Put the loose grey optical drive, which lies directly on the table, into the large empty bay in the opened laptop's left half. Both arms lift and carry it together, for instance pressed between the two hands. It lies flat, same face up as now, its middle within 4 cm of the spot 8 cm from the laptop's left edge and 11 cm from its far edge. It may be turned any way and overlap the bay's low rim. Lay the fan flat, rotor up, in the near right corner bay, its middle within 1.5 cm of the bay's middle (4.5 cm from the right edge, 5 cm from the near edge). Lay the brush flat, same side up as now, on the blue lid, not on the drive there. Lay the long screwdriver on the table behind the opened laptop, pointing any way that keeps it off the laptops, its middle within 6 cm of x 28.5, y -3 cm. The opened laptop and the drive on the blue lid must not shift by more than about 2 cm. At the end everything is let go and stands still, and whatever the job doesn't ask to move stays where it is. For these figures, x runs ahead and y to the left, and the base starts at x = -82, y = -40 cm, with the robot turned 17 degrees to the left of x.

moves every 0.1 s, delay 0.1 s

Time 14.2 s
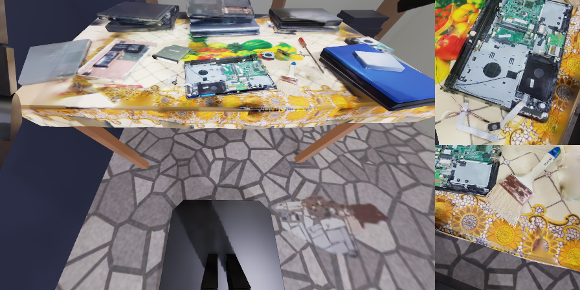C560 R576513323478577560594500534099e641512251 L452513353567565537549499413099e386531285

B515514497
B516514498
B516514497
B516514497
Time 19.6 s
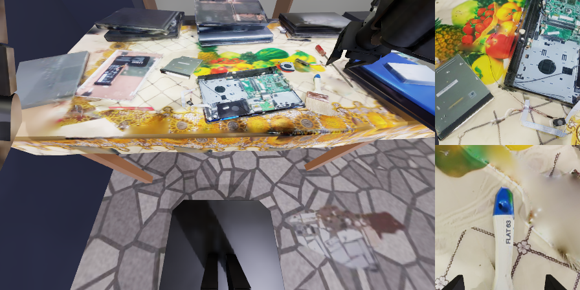C560 R595550357519586548593500464051e630508279 L455512354567565536548499413099e388529286

R501508506499503500500e495498507
R502508506499503500500
R502508506498503500500
R502502507
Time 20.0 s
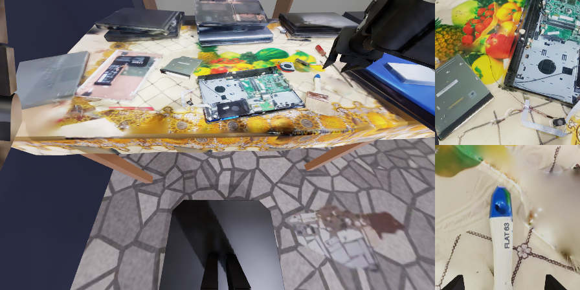C560 R596553359520587545592500461051e629508280 L455512354567565536548499413099e388529286

R500501505
R500500502
hold
R499500502
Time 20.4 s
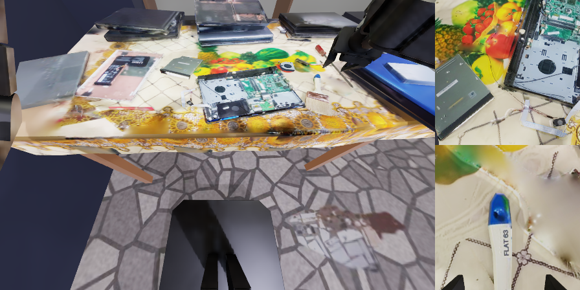C560 R596553359520587546592500460051e629508281 L455512354567565536548499413099e388529286

R499500502
hold
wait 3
R500508501500499500500
R500515501500497500500
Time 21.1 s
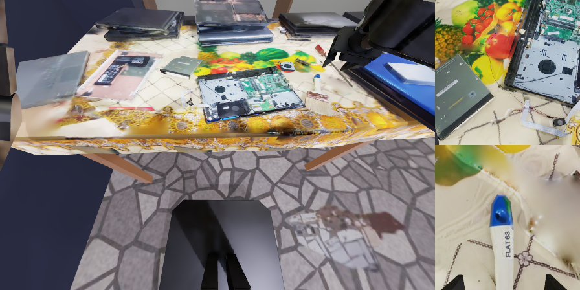C560 R596554361520586547592500461051e629510281 L455512354567565536548499413099e388529286

R501527499499495500500
R503533499499495500500
R504531497
R506524497
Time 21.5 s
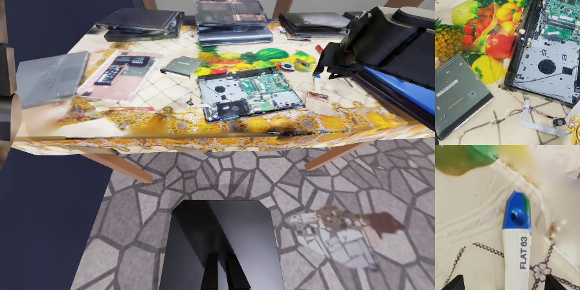C560 R594566361517586548595499468051e629515281 L455512354567565536548499413099e388529286

R505516498
R505515498
R503511498
R503506498
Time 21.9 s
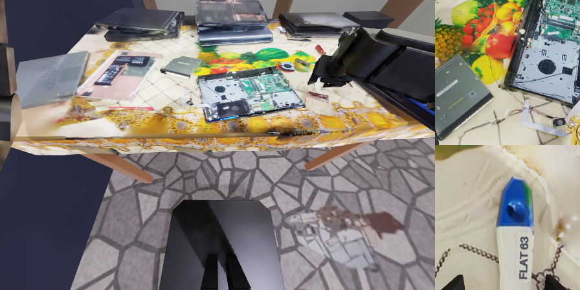C560 R595570361517586548595499467051e629519281 L455512354567565536548499413099e388529286

R503502499500500500460
R504502498499500500460
R504503497499501500473
R503502498499501500486
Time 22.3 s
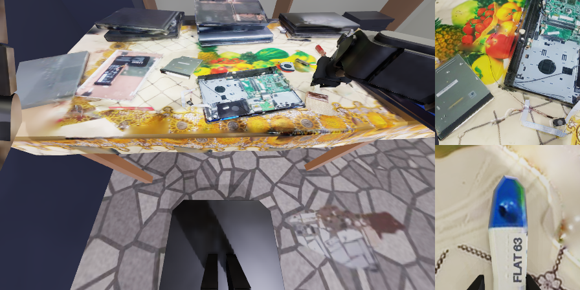C560 R594570361517586548595500468025e629519281 L455512354567565536548499413099e388529286

R503502498499500500486
R503502499499500500486
R503492498
R503483499
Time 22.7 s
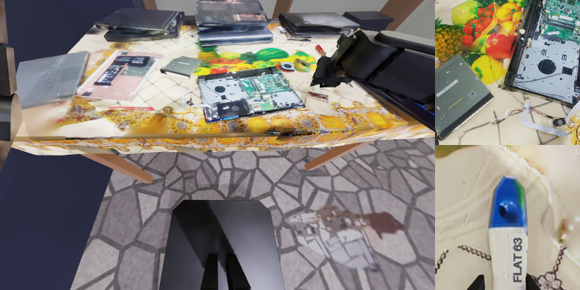C560 R594570361516587547595500468025e629517281 L455512354567565536548499413099e388529286

R502467500
R502452502
R501454503504500499490e502482496
R502465502504500499490e502487497
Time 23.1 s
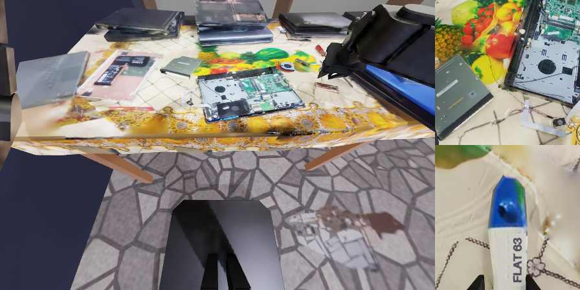C560 R596556361517587547594499466025e629512280 L455512354567565536548499413099e388529286

R498485499
R498490500
R498494499
R498495499
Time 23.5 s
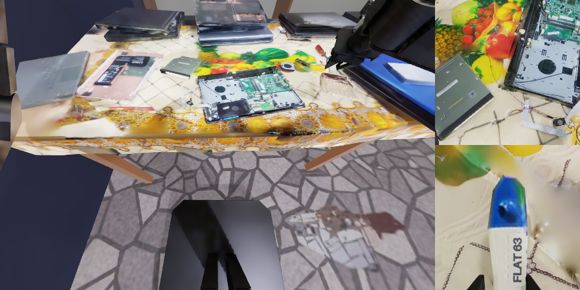C560 R596554361517587547594500466025e629510280 L455512354567565536548499413099e388529286

R498495499
R498495499
R499496499
R499497500
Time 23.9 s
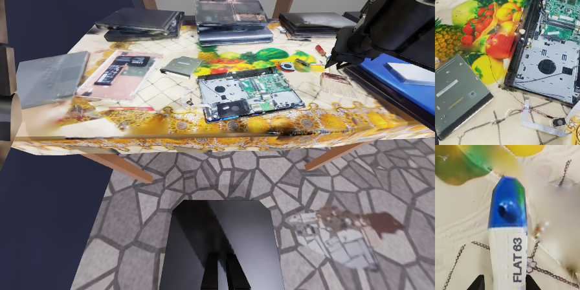C560 R595553361517586547594500467025e630510280 L455512354567565536548499413099e388529286

hold
hold
hold
hold
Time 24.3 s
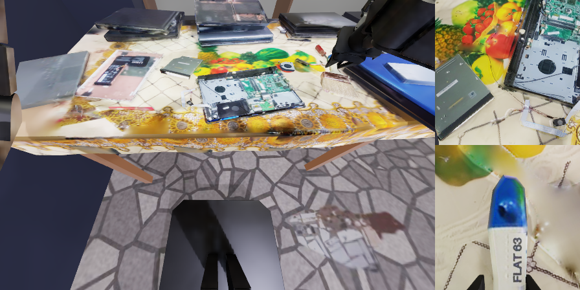C560 R595553361517587547594500467025e630509279 L455512354567565536548499413099e388529286

R504493498500501500490
R508486496500502500490
R521482493501506500490
R532484489501509500490
R531490489500508499490
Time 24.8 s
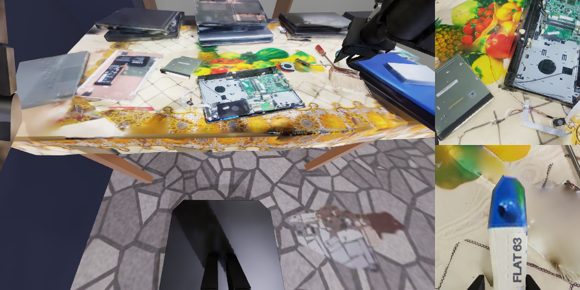C560 R602547358519587546592500461025e632507276 L455512354567565536548499413099e388529286

R532495489500508499490
R531498488500509500490
R537500486500510500490
R538499486501510500490
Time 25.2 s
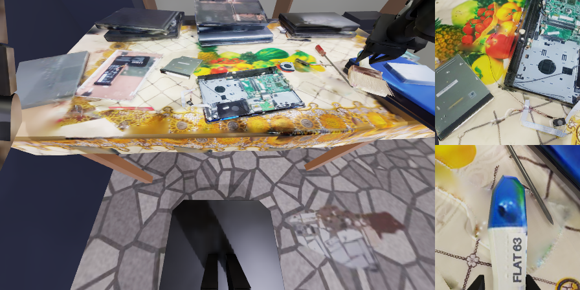C560 R614546353525587543587500451025e636505269 L455512354567565536548499413099e388529286

R538499486500511500490e509493481
R537500487500511500490e507493482
R538499487500511499490
R541501486500511500490
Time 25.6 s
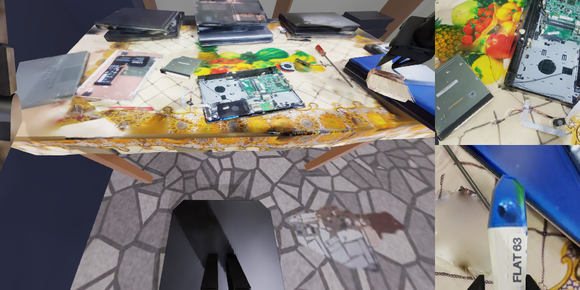C560 R626546347530587540580500441025e639504262 L455512354567565536548499413099e388529286

R542500487500511500490
R542499486500512500490
R541499487501512500490
R540499486501512500490
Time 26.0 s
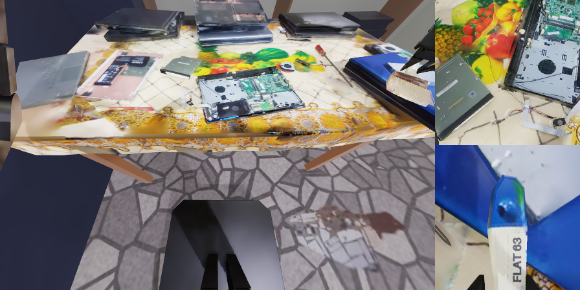C560 R640546341535587536572500431025e642504255 L455512354567565536548499413099e388529286

R541500485500512500490
R541500485500512500490
R542500486500512500490
R542500485500512500490
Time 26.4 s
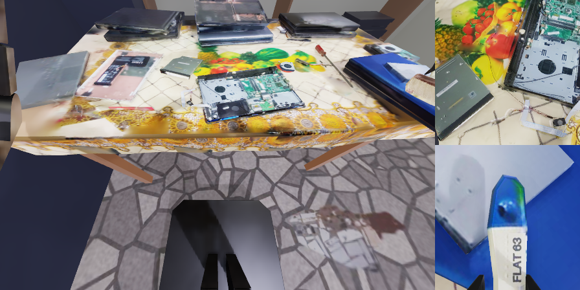C560 R654546336539587531562500421025e643504250 L455512354567565536548499413099e388529286

R542499485500512500490
R542499484500512500490
R542500484500512500490
R542500483500512499490
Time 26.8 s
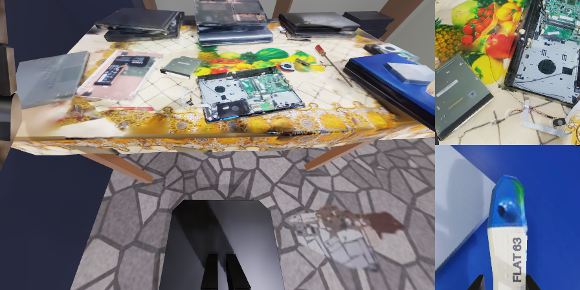C560 R668546331543587525551500414025e644504247 L455512354567565536548499413099e388529286

R542500483500512499490
R528500489500508500490
R523505490500507500490
R521510492501506500490
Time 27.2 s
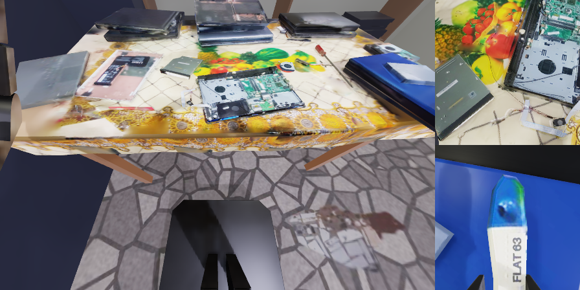C560 R679546327546586521542500409025e645504245 L455512354567565536548499413099e388529286

R522513490500507501490
R517510490499506500490
R510509495500504500490
R504512498
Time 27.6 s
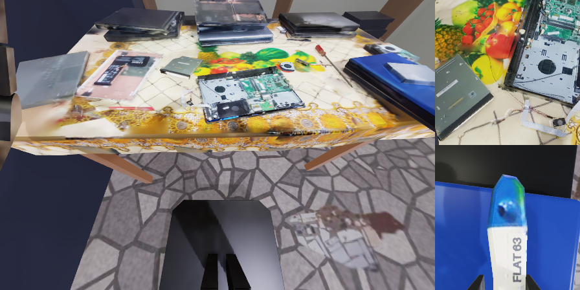C560 R683549325547586520538500408025e645505245 L455512354567565536548499413099e388529286

R504513497
R504510497
R504508498
R504509497
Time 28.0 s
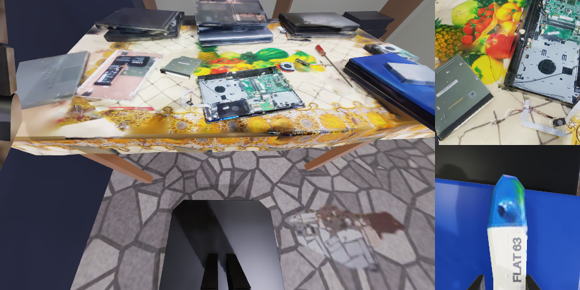C560 R683553325547586519538500407025e645506245 L455512354567565536548499413099e388529286

R504510497
R504510497
R503507497
R503504497
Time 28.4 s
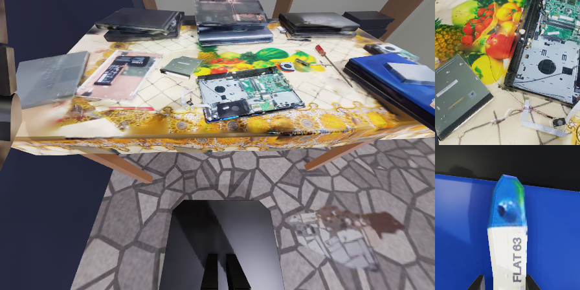C560 R683556325547586519538500407025e645507246 L455512354567565536548499413099e388529286

R503502498500501501516
R503502498500501501516
R504502497499501500513
R504502497
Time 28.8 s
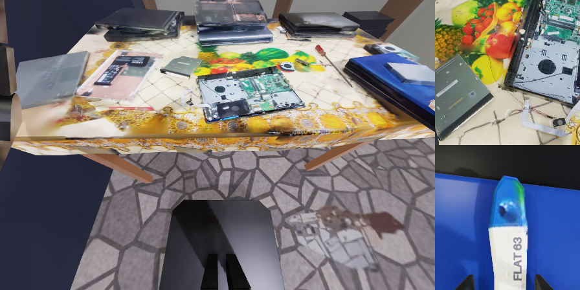C560 R683556325547586519537500407039e645507246 L455512354567565536548499413099e388529286

R503502498
R502501499
hold
hold
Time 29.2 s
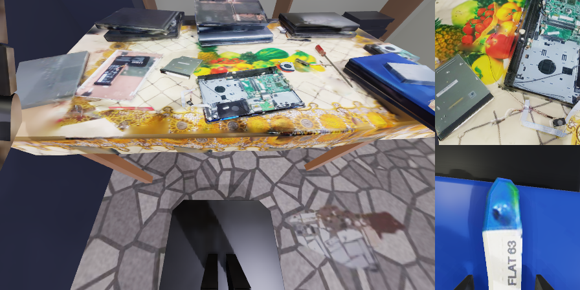C560 R684556324547586518537500407039e645506246 L455512354567565536548499413099e388529286

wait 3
R500490500
R500480500
R496471507502495501500
R493468513501491502500
R490479516500487503500
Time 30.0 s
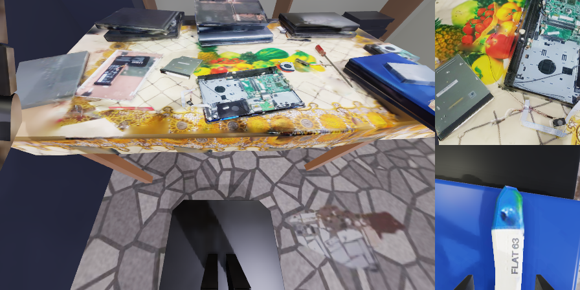C560 R682548326544587520543498410039e645505245 L455512354567565536548499413099e388529286

R487491521500484503500
R484498521499483503500
R484498521499483503500
R483497523499483504505
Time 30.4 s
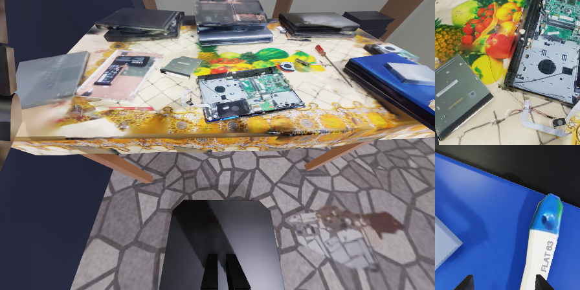C560 R678547332534590527566498425040e644504246 L455512354567565536548499413099e388529286

R482496526499482504505
R482494527500482503500
R483494525500483503500
R483494524499484503500
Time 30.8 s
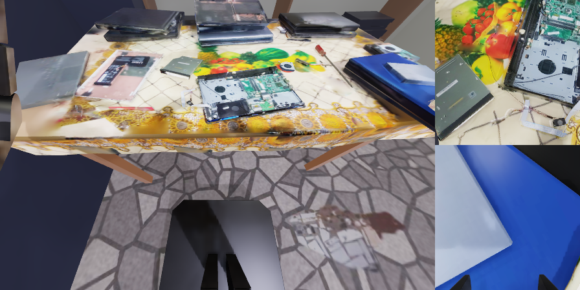C560 R673547340524592531582498443043e643504249 L455512354567565536548499413099e388529286

R485494523499485502500
R488494519500490501500
R490494515500492502500
R490495513500492502500
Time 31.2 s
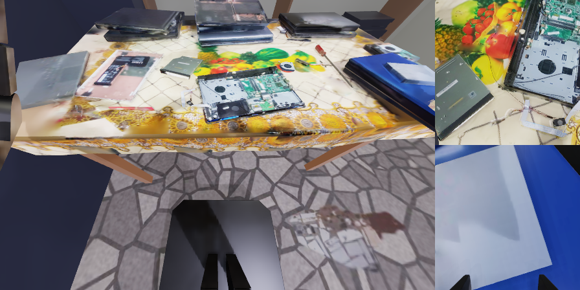C560 R669547346516593532591498459043e642503254 L455512354567565536548499413099e388529286

R491494514501493501500
R490494513501493501500
R491494512501495501500
R491494512501495501500
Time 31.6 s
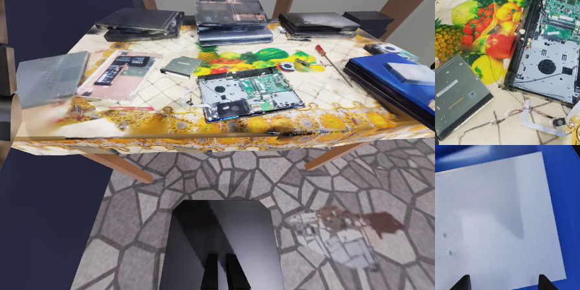C560 R667548348513594532594498466043e641503257 L455512354567565536548499413099e388529286

R490494512500494502500
R490494512500494502500e494491510
R493494510502497501500e496491507
R497495505
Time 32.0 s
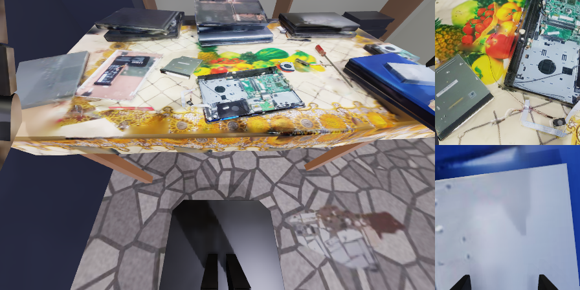C560 R665547351510594532596499472043e640502258 L455512354567565536548499413099e388529286

R496497503
R495496504
R495496504
R495496504
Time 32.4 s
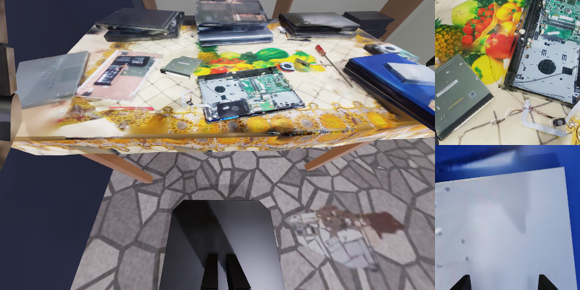C560 R665547351510594532596500472043e640501259 L455512354567565536548499413099e388529286

R496497504
R496498503
R497499502
R497499502
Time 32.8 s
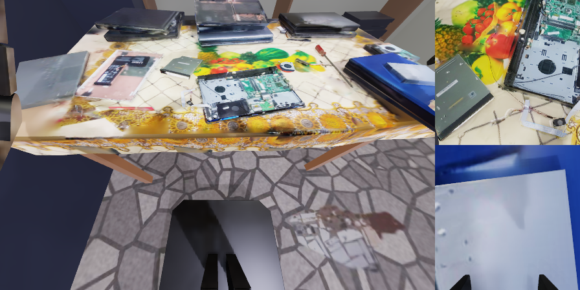C560 R665546351510594533596500472043e640501259 L455512354567565536548499413099e388529286

hold
hold
hold
hold
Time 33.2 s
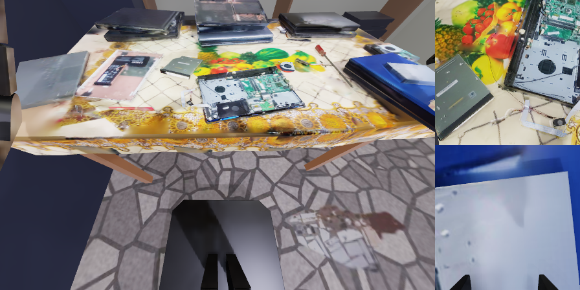C560 R665546352510594533596500472043e640501261 L455512355567565536548499413099e388529287

B505500505
B510498509
B514496513
B517495514
B519493516
B519493516
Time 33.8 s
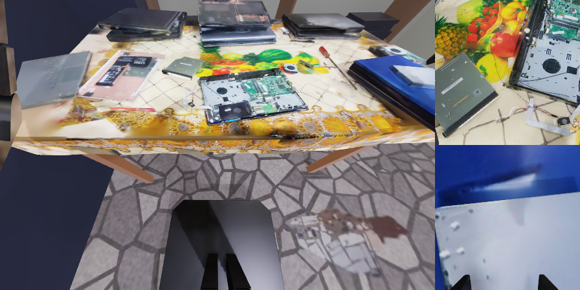C561 R662548352509594533597500474043e639503260 L452514351566565538550499414099e387531281

B519492516
B519492516
B519492516
B519492516
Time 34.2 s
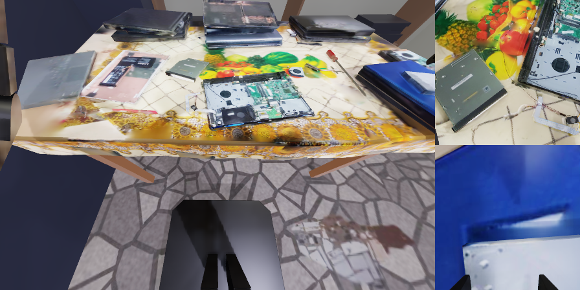C560 R665548351509594533597500474043e641503258 L455514350566565538550499413099e389531280

B519492516
B519493516
B519493516
B519493516
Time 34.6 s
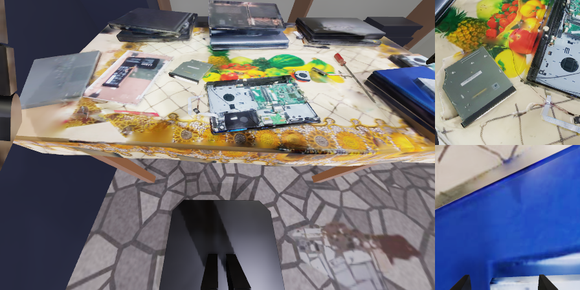C560 R664548351509594533596500473043e640502258 L454513351566565537550499413099e388531282

B519492516
B519492516
B519492516
B519492515
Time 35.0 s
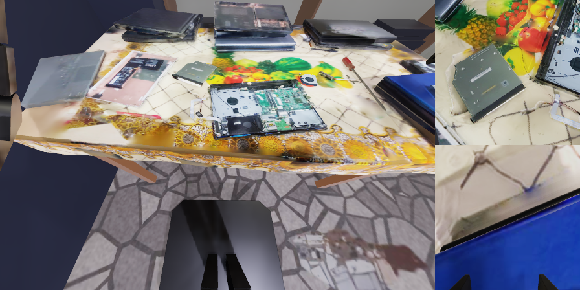C560 R664549349510594533596500472043e639503257 L454514352567565537549499413099e387532284

B519492516
B519492516
B519492516
B519492516
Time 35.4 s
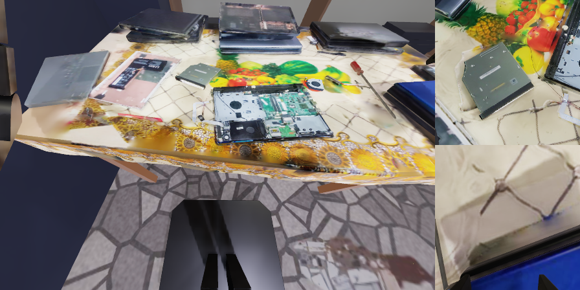C560 R666548350510594533596500472043e641502258 L456513353567565537549499413099e390531284

B519492516
B519492516
B519492515
B519493515
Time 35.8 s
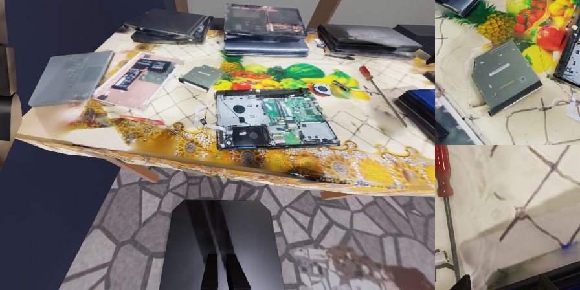C560 R667545350509594533596500473043e643499258 L457510351566565537550499413099e391528282

B519493516
B519493516
B519492516
B519492516
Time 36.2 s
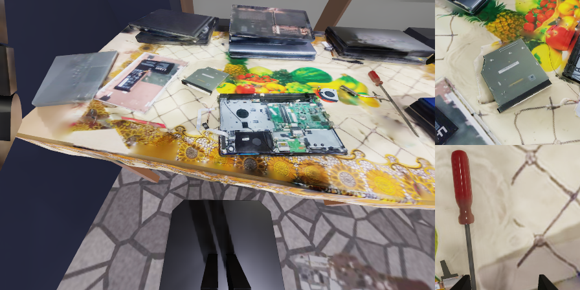C560 R666549350509594533596500473043e641504258 L456515352567565537549499413099e389532284

B519492516
B519492516
B519492516
B514494511
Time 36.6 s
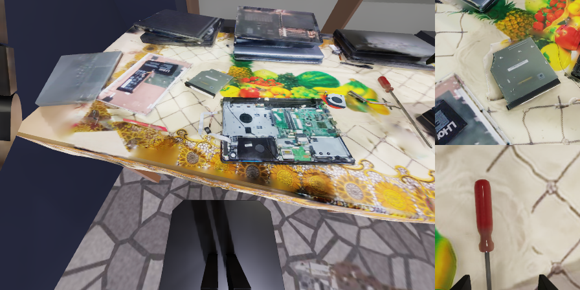C560 R663546352509594533596500473043e639500258 L453511352566565537550499413099e387529283

B509495506
B505497503
hold
hold
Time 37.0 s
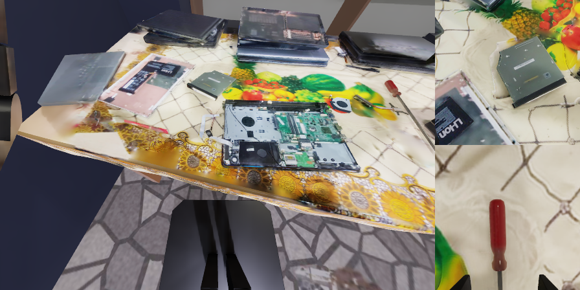C560 R662549348510594533596500472043e637504256 L452515351567565537549499413099e385532283

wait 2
R500508502
R499515503
R498528505498499500500
R496539506497498500500
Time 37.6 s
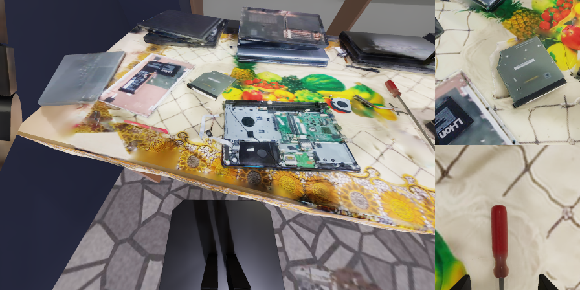C560 R661553350509593535596501473043e637505257 L452515351567565537548499413099e385532283

R497531505497498499500
R501526502
R505526501
R504528499
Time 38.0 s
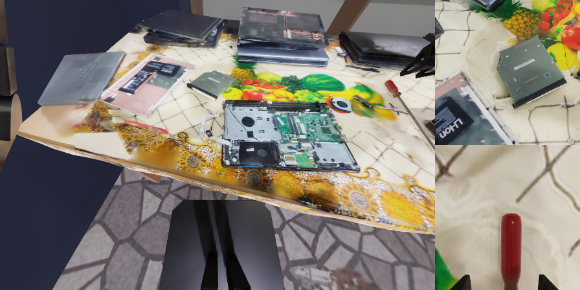C560 R660563352509593535597500476043e636507260 L452515351567565537549499413099e385532283

R503523498
R503516499
R503517498
R503518498
